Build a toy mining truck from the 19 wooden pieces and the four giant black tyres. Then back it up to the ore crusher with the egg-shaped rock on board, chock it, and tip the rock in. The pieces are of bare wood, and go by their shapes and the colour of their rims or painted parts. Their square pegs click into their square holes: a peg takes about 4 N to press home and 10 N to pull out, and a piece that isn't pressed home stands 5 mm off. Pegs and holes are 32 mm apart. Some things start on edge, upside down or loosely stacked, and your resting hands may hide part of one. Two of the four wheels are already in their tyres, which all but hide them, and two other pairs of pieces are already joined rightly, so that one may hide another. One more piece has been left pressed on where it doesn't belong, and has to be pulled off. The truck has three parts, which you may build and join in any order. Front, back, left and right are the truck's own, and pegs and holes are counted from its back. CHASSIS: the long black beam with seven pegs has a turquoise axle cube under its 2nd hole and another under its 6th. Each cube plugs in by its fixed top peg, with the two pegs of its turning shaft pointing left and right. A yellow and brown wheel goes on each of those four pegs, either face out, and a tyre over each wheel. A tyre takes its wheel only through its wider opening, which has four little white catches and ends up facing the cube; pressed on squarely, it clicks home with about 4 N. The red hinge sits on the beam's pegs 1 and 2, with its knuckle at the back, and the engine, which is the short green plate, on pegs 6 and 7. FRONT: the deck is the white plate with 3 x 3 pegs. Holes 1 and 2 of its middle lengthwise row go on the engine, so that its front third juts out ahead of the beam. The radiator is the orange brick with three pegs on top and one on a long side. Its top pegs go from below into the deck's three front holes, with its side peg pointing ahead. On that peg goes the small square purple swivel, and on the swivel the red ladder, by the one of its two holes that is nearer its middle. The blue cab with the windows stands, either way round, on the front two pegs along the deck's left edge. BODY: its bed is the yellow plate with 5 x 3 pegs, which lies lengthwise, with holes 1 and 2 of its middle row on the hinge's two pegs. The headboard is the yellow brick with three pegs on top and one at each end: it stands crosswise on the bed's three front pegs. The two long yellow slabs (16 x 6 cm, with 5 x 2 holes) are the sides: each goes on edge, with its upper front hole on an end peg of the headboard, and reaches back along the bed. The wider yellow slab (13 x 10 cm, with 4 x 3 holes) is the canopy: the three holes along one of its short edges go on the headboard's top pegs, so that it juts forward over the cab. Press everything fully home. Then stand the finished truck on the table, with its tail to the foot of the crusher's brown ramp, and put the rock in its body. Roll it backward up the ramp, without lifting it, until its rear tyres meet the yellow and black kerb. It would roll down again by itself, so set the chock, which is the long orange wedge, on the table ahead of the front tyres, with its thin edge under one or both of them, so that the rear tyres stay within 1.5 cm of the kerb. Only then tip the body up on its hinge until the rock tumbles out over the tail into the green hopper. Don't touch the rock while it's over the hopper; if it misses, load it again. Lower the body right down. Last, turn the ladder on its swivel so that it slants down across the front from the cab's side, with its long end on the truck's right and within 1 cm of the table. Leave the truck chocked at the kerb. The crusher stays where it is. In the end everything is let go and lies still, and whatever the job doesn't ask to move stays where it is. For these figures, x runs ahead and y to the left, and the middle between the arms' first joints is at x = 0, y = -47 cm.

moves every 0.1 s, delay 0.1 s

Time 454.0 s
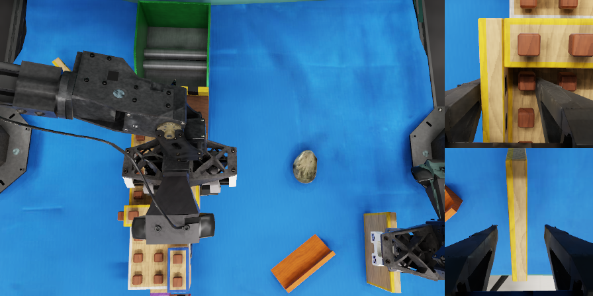C578 R573645241501600501600499495035 L488639262500595468400499499038

L502500502
L502498500
L502499501
L502499502
L502499501
L502499502
L502499502
hold
L502499501
L502499501
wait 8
L500499499500500500516
L500500499500501500516
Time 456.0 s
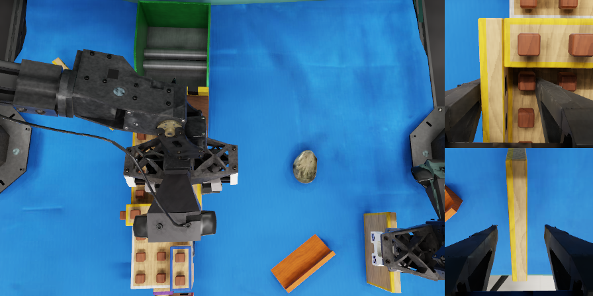C578 R573645241501600501600499495035 L489639263501595468400500498041

L500500499500501500512
L499500498
L497501497
L497501497
L497502497
L496502496
L497501496
L496502497
L497502497
L497501497
L497502496
L497501497
L496501496
L496502497
L497501497
L497502498
L496501496
L496502496
L497503497
L497501496
L496501497
L497502497
L496502497
L496501496
L496502497
L497502497
L498501497
L500501497
L500486496
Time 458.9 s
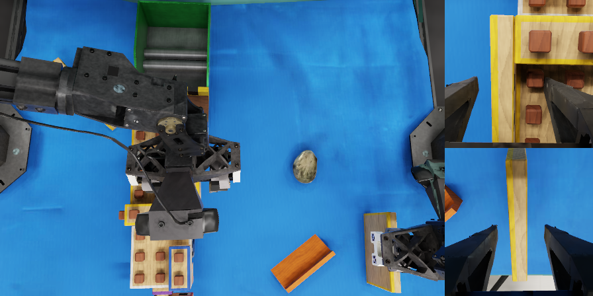C578 R573645241501600501600499495035 L490639263502595467400502497053

L500471497
L487468507501497502500
L476468516501493502500
L468479524501490501500
L463493526501488502500
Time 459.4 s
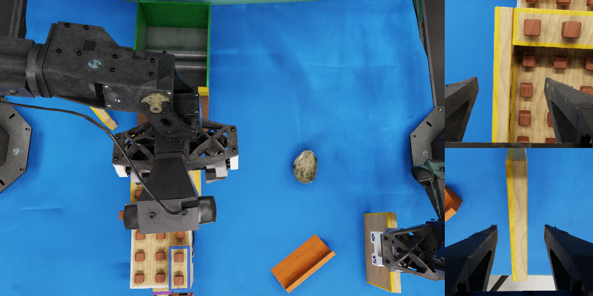C578 R573645241501600501600499495035 L486626268505595468401502490053

L463501526501488503500
L462504525501489503493
L462504525501489503493
L463505525501488503495
L463506524500488504500
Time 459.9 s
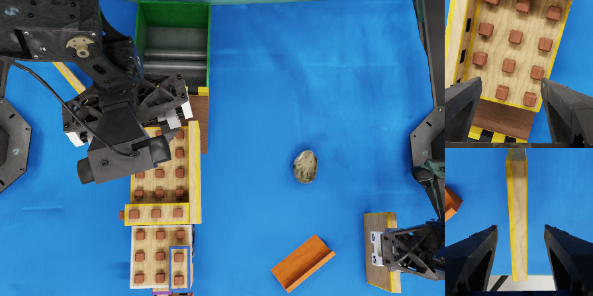C578 R573645241501600501600499495035 L472625281511595470404501471046

L463506524500489504500
L463507525500489504500
L463507524500489503494
L462507524499488503494
L463508523498488504500
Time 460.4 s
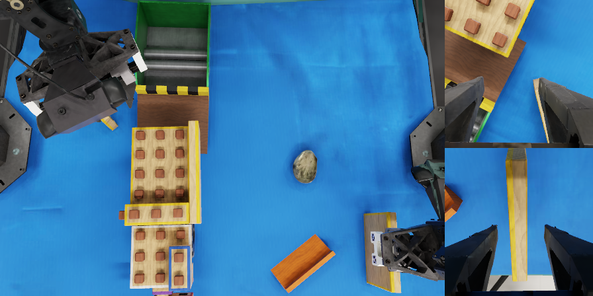C578 R573645241501600501600499495035 L458624293516595473412502452041

L463510523498488504500
L463511522498489504500
L464511522498489504500
L471524516497492504495
L476537510497495504495
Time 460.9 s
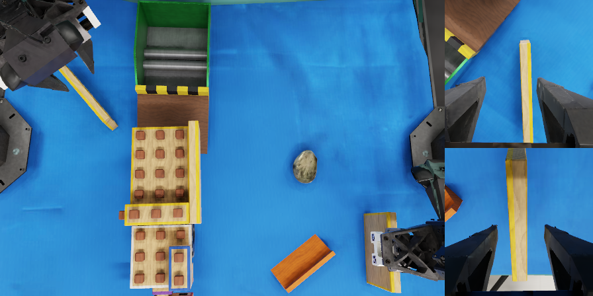C578 R573645241501600501600499495035 L444628306521595476424501435037

L481541505497497503500
L487543500498499503500
L492541497498500503500
L494539495497501504500
L495534493497501504500
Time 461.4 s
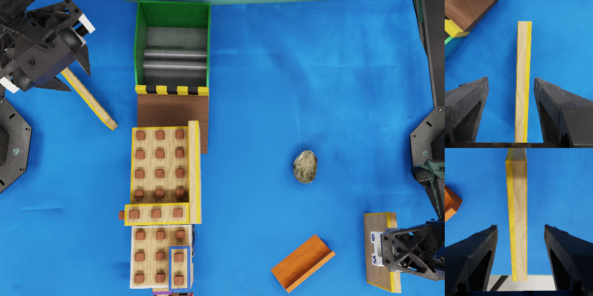C578 R573645241501600501600499495035 L442641308523595478426502433036

L494527493497501505500
L494524492497502504500
L494522492497503504500
L494521492497502504500
L494520492497502504500
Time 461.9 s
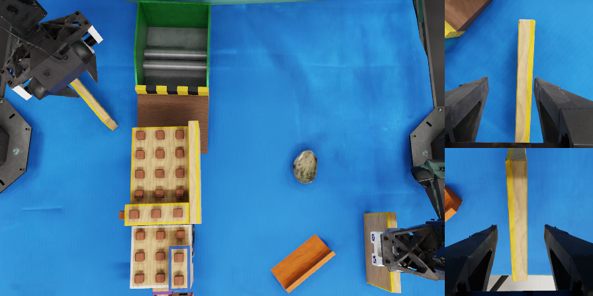C578 R573645241501600501600499495035 L442647309523595478426502433036

L494518492497502504500
L493518491496502504500
L493519491497502504500
L493517492497502504500
L492514491497502504500
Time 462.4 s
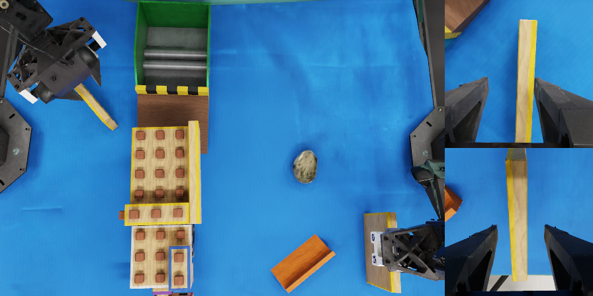C578 R573645241501600501600499495035 L442651309523595478426502433036

L492511491497502504500
L492510491497503504500
L492510491497502505500
L493510491497502504500
L493509491497502504500
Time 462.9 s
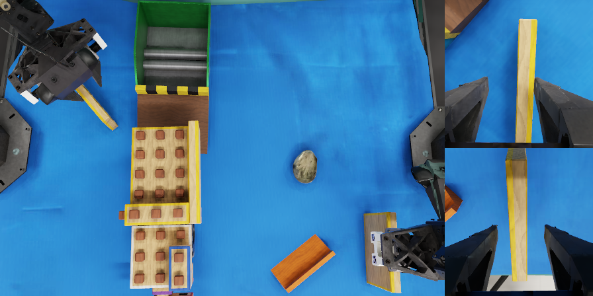C578 R573645241501600501600499495035 L442651309523595478426502433036

L493509491496502504500
L493509491497502504500
L492510491497502505500
L493509492497502504500
L493509491497502504500
L493509491497502504500
L493510492497502504500
L493509492497502504500
L493509491497502504500
L492510492497502504500
L491511490496502505500
L489513487496503506500
L489514486496503506500
L488515485495503506500
L488514486496503506500
L489513487496503505500
L491511488497503505500
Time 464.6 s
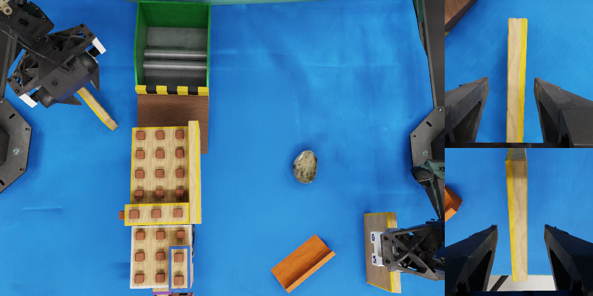C578 R573645241501600501600499495035 L440653307520595476426499433036

L492510490497503504500
L492510489497503504500
L493509490497503504500
L493509490497503504500
L493509490497503504500
L492509490497503504500
L493509490497503504500
L493508490497503504500
L493509490497503505500
L493509490497503504500
L493508490497503504500
L493508490497503504500
L493509490497503504500
L493509491497503504500
L493514490497503504500
L493518490497503504500
L493520489497503505500
L493516489497503504500
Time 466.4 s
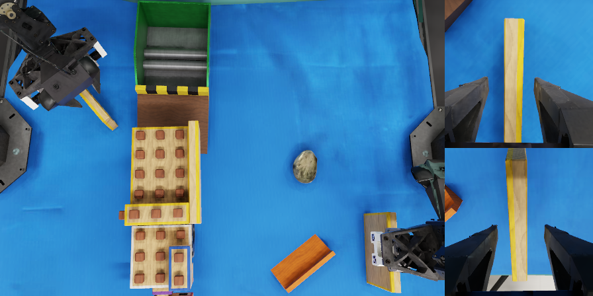C578 R573645241501600501600499495035 L440655307520595476425499433036

L492516488497503504500
L492517489497503504500
L492518489497503505500
L491518488497503505500
L492516488497503504500
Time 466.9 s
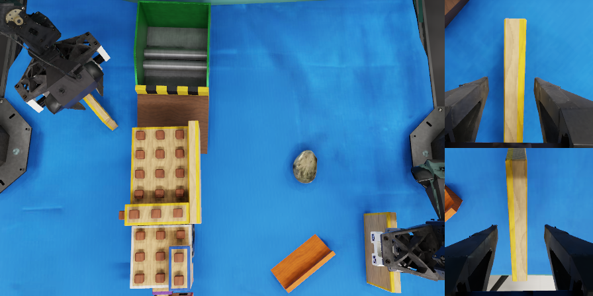C578 R573645241501600501600499495035 L440659307520595476425499433036

L491514488497504504500
L492511489497503504500
L491509489497503504500
L491509489497503504500
L491509488496503504500
L491509488496503504500
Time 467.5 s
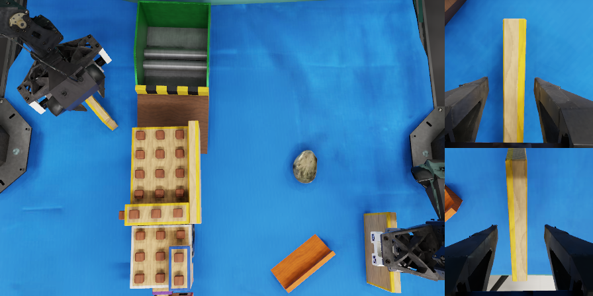C578 R573645241501600501600499495035 L440660307520595476425499434036

L491509489497503504500
L491509489497503505500
L491509489497503505500
L491509490497503504500
L492508490497502504500
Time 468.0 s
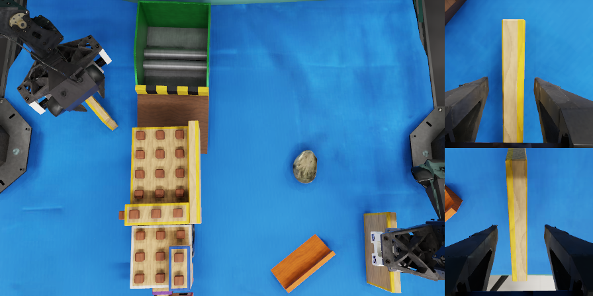C578 R573645241501600501600499495035 L440660307520595476425499434036

L491509489497502504500
L491509489497503504500
L491508489497502504470
L492508490497502504470
L492508489497503504483
L492508490497502504492
L492509489497502504491
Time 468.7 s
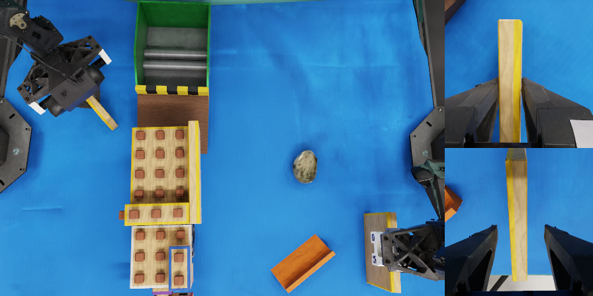C578 R573645241501600501600499495035 L440660307520595476425499434015

L492508490497503504491
L491508490497502504490
L492508490497502504490
L492508490497503504490
L492509489497503505490
L491509489497502505490
L492508490497503504490
L492508490497503504490
L491509489497503505490
L492508490497502504490
L492508490497503504490
L493508490497503504490
L492508490497502504490
L492509490497502504490
L493490488497502504490
L493472485497502505490
L503462471499512503490
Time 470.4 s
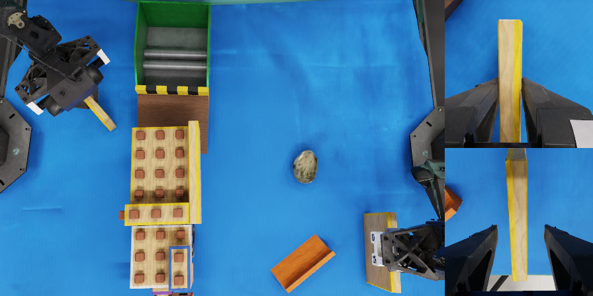C578 R573645241501600501600499495035 L440654305519595474425497434015

L512464456500522501490
L518469444500527501490
L519472443501527501490
L519473442501527501490
L520473443501526500490
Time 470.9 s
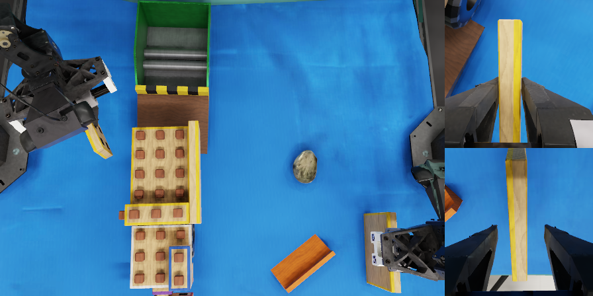C578 R573645241501600501600499495035 L448639286512595471408500462015

L519474443500526500490
L519475444500526501490
L515490453500521502490
L511505462500517501490
L505521479501510502490
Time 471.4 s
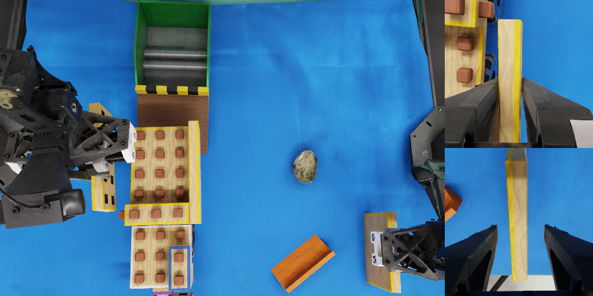C578 R573645241501600501600499495035 L457630265505595469400504493015

L501529488500506502490
L497524495500503503490
L493518496500502504490
L491512496501502504490
L492511497501502504490
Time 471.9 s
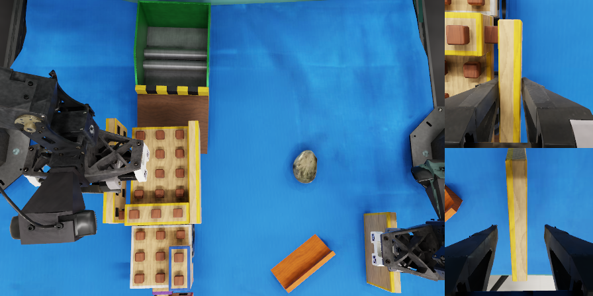C578 R573645241501600501600499495035 L460635263507595468400506496015

L491511497501503505490
L491510496501503505490
L492509497501502504490
L492510496501502504490
L492509497501502504490
L492509497500502504490
L492509496500502504490
L492509496500502504490
L491510496501503505490
L491510496501503505490
L492509496501503504490
L492508496500502504490
L492509497501502504490
L492511495501503504490
L493514493502503504490
L493516494502503504490
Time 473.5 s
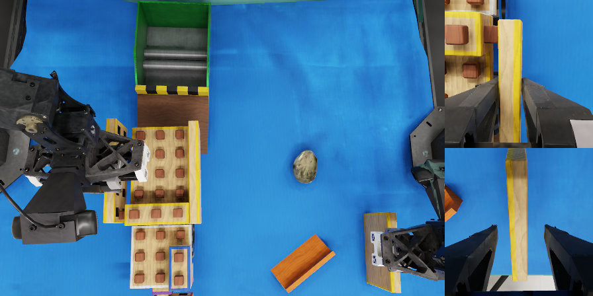C578 R573645241501600501600499495035 L460636263506595469400506497015

L491514494502503504490
L492511495501503504490
L491511496501503504490
L491512496501502505490
L492510496501502504490
L491511496501502505490
L491510496501502504490
L491511496501502505490
L491510496501502504490
L490510496501502505490
L491508495501502504490
L491509496501502504490
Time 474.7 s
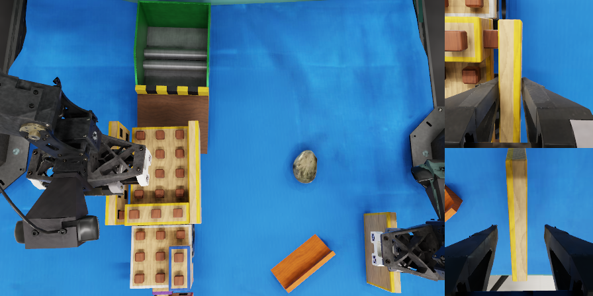C578 R573645241501600501600499495035 L460637262506595470400506497015

L491510496501502505490
L491510496501502505490
L488507498500502504490
L485505498500502504490
L487505498500502503490
L489505498500502503490
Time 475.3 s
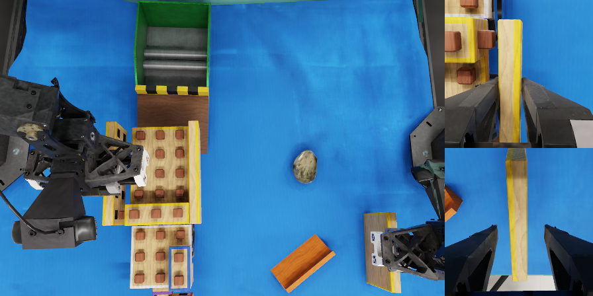C578 R573645241501600501600499495035 L459637262506595470400505497015

L491506498500503503490
L491507497500502504490
L491507498501502504490
L491507498501502504490
L492507498501502503490
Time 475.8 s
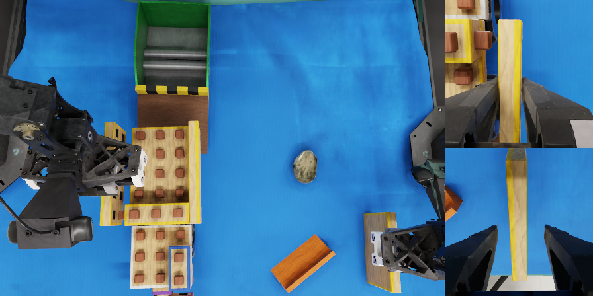C578 R573645241501600501600499495035 L458637262505595469400505498015

L493506497500502503490
L492507498501502503490
L492506498500502503490
L492507498501502503490
L492507497501502503490
L492507498501501503490
L492507498500501504490
L491507498500502504490
L491507497500502504490
L492507498501502503490
L492507499501501504490
L497506499501501502490
L500506499
L504506499501500501490
L507506499501499501490
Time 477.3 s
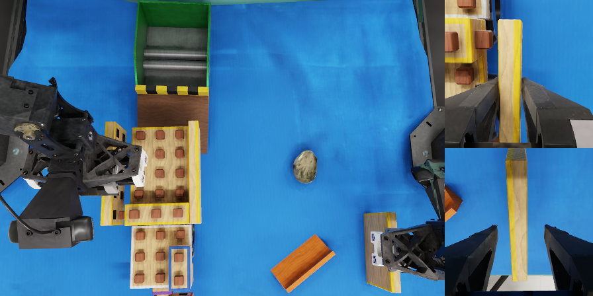C578 R573645241501600501600499495035 L459637262506595470400506498015

L509505498
L509505498
L507505498
L503504498
L501505499
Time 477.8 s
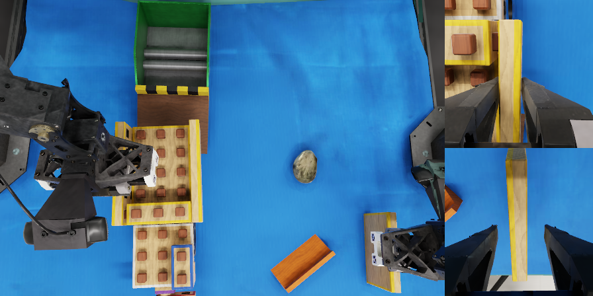C578 R573645241501600501600499495035 L463637262507595470400506497015

L500507498
L499508498501501503490
L500510499501500504490
L499512499501501504490
L500513499501501504490
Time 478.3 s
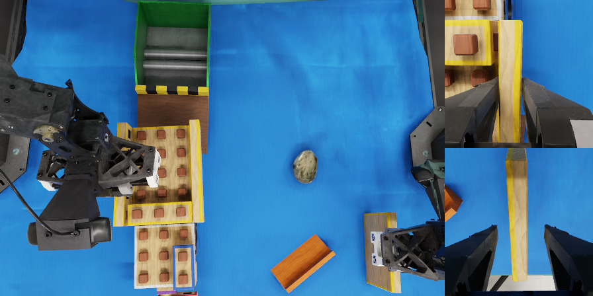C578 R573645241501600501600499495035 L463637262506595469400505497015

L499514499502501505490
L499513500501501504490
L497513500502501504490
L497513500502501504490
L498513501502501504490
L497514501502501504490
L497513501502501504490
L498513501502501503490
L497514501502501504490
L497513501502501503490
L498513502502501503490
L498513502502501503490
L497513501502501504490
L497513501502501504490
L498513501502501503490
L497513501502501503490
L497513501502501503490
L497513501502501503490
L497512501502501503490
L497513501502501503490
L497514502502500504490
L497513501502501504490
L497512501502501503490
L497513502502501503490
L497513501502501504490
L498513501502501503490
L497513502502501503514
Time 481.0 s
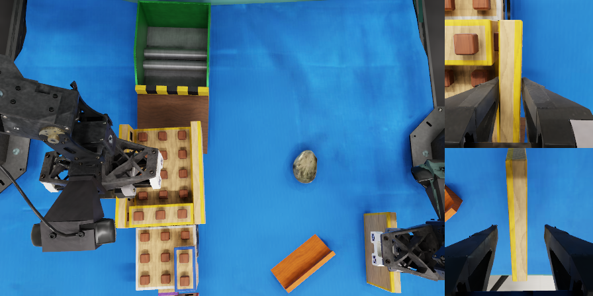C578 R573645241501600501600499495035 L464638261505595469400504497016

L496513501502501504508
L497511501502501503500
L495511500501501504500
L495509500501501503500
L494508500501501503500
